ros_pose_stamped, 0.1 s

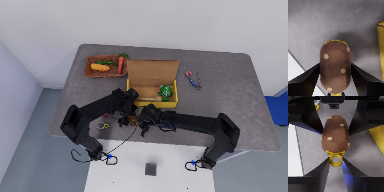R 180 73 66, 17 58 -80, 95 -33 -3, 24. L 201 136 59, -6 -13 -99, 94 -34 -1, 56. Camera -160 45 957, 50 2 -86, 7 -100 2
right_pose: {position: {x: 0.1804, y: 0.0734, z: 0.0659}, orientation: {x: -0.775, y: -0.547, z: -0.251, w: 0.195}}
right_gripper: {position: 0.0237}
left_pose: {position: {x: 0.2008, y: 0.1356, z: 0.0594}, orientation: {x: 0.816, y: 0.573, z: -0.063, w: 0.038}}
left_gripper: {position: 0.0560}

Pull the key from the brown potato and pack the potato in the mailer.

right_pose: {position: {x: 0.1756, y: 0.0594, z: 0.0717}, orientation: {x: -0.773, y: -0.548, z: -0.253, w: 0.197}}
right_gripper: {position: 0.0000}
left_pose: {position: {x: 0.2003, y: 0.1359, z: 0.0593}, orientation: {x: 0.819, y: 0.569, z: -0.065, w: 0.038}}
left_gripper: {position: 0.0156}
